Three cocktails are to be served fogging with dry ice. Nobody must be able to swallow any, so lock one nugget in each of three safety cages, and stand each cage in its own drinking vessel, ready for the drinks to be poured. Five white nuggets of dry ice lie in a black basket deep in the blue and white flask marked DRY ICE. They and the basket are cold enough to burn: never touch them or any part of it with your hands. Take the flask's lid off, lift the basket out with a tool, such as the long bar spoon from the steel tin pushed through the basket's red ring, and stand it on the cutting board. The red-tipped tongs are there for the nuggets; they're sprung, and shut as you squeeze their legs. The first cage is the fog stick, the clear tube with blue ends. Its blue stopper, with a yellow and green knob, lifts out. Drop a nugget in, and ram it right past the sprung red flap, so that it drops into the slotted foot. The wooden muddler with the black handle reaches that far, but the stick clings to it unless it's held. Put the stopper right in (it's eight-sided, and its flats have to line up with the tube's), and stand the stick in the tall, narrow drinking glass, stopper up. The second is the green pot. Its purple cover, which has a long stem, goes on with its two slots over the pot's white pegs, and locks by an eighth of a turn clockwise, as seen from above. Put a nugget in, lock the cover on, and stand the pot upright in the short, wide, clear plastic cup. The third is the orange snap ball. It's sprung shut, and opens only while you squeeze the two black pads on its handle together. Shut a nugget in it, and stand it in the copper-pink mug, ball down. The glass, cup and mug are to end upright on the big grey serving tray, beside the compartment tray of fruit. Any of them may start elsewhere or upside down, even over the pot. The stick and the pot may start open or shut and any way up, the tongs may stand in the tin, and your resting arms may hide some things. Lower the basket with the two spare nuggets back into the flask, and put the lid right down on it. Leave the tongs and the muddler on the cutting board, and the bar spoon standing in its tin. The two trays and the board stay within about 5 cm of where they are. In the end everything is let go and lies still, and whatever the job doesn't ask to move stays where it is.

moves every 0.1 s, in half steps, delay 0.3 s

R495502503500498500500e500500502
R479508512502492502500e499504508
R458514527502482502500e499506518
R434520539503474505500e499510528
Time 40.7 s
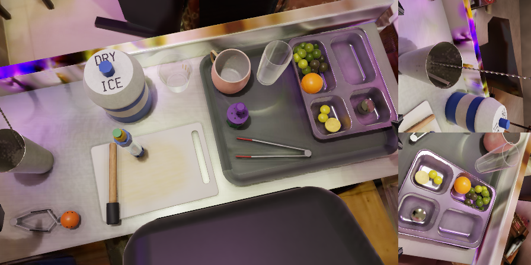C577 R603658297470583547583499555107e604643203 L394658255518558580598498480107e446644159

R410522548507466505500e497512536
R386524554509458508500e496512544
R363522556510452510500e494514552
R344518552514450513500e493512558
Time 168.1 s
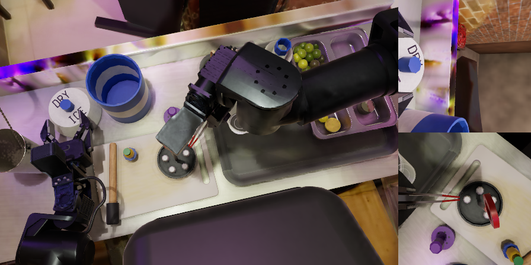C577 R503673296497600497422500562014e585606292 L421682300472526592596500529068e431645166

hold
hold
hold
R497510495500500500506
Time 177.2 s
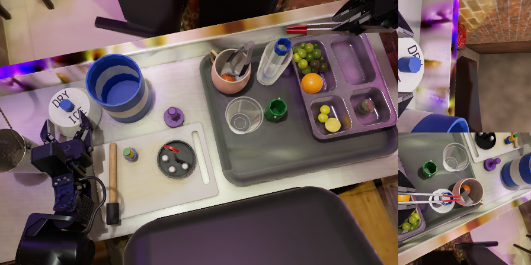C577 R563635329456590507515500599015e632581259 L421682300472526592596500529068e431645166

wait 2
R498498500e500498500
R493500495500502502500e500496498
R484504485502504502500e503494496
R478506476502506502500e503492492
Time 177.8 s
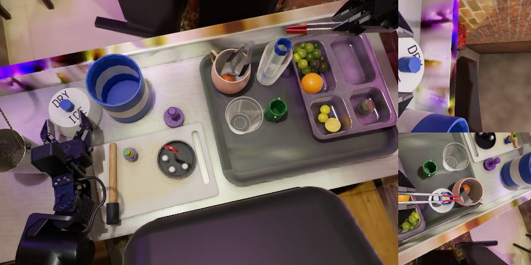C577 R562634329456590507516500599015e632581259 L421682300472526592596500529068e431645166

R474510467500508502500e503490492
R475514459500510500500e504488491
R477516449500510498500e506488487
R481518439498512498500e507488483
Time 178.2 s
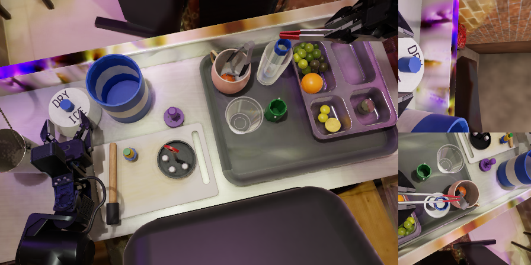C577 R558636324455589509520500598015e633579258 L421682300472526592596500529068e431645166

R486522430497512495500e508490481
R492522423498510491500e508494481
R497522418498506489500e507496483
R502522415496504489500e507498483
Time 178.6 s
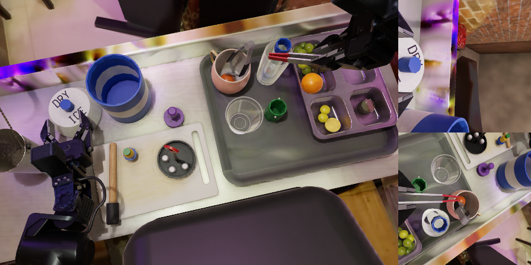C577 R554642312457590511529502596015e634578255 L421682300472526592596500529068e431645166

R504520415496504489500e507498483
R506516422496502489500e506500487
R509512430498498489500e504500489
R509508443498498491500e504500491
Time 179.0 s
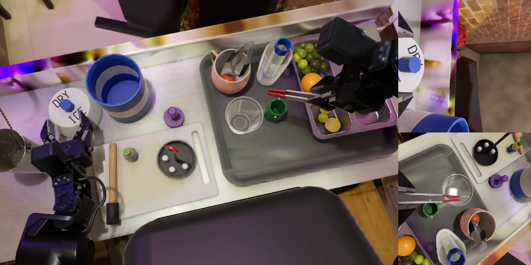C577 R554647294465593510534503594015e635577252 L421682300472526592596500529068e431645166

R506504456499498494500e503500492
R504502476e501500496
R502500490e500498498
hold
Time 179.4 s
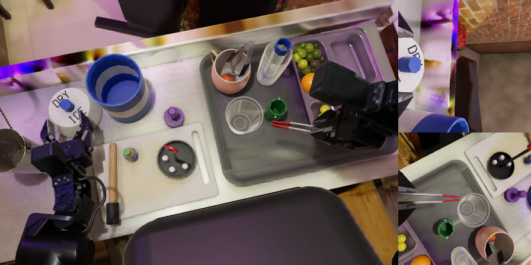C577 R555649281471595508534502594015e636578250 L421682300472526592596500529068e431645166

hold
hold
hold
hold
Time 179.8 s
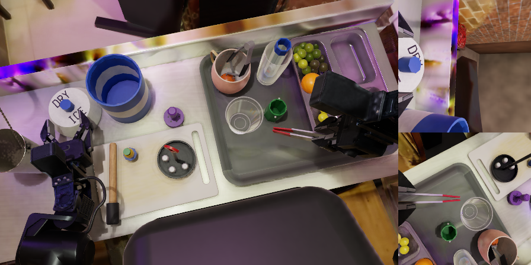C577 R555649280471595508533502594015e636578250 L421682300472526592596500529068e431645166

R496500501e496490509
R486502501e490480521
R472502507e483468536
R460506507e472460554
R447512502496500499500e459456568
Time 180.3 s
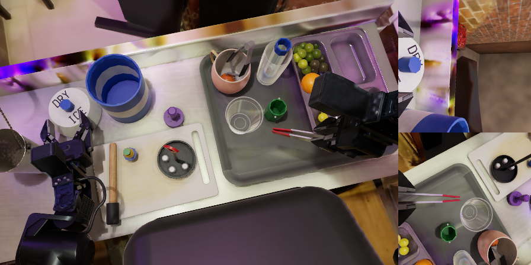C577 R554649280471595508534502594015e635576252 L421682300472526592596500529068e431645166

R435520498494504499500e446456582
R425526496496506497500e430462593
R417536487495508495500e414474600
R411544477493512495500e400490601
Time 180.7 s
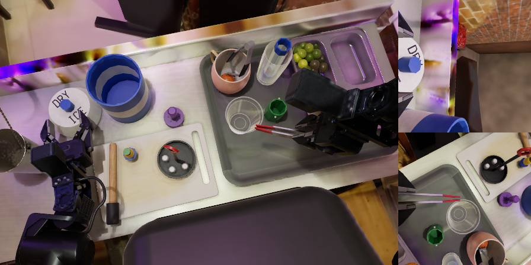C577 R543650282470595509536503593015e627569264 L421682300472526592596500529068e431645166

R410552467491514492500e388508599
R415556456490514488500e380524590
R420558447490514486500e376540579
R430558438491514484500e378550563
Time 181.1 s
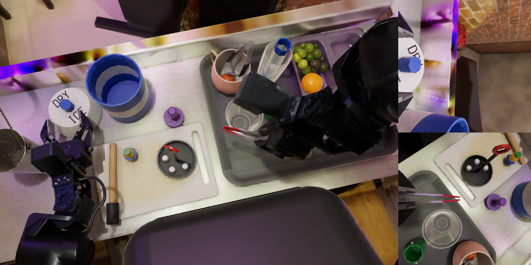C577 R525657279474596509546504589015e610566282 L421682300472526592596500529068e431645166

R441554432491514482500e385556548
R452546432491512484500e398556534
R463536436492510486500e417550521
R475526451494506489500e437540513
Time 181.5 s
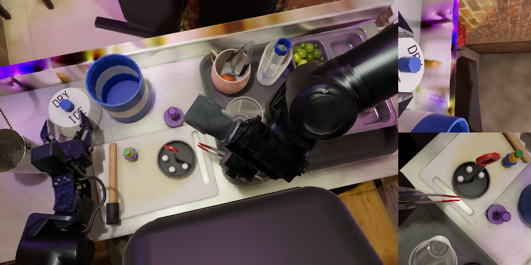C577 R512668269487599507558502582015e588573295 L421682300472526592596500529068e431645166

R484514466495502493500e460526507
R490506486e481512503
R495502495
R496502499
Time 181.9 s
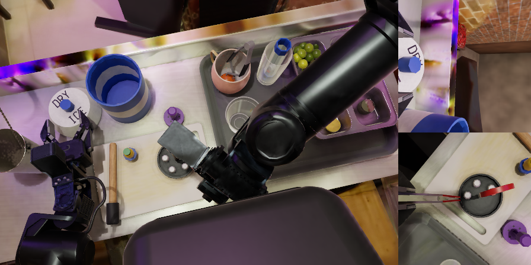C577 R507673260495600504562500578015e575580298 L421682300472526592596500529068e431645166

hold
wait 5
R498500500500500500514
R498498500500500500507
hold
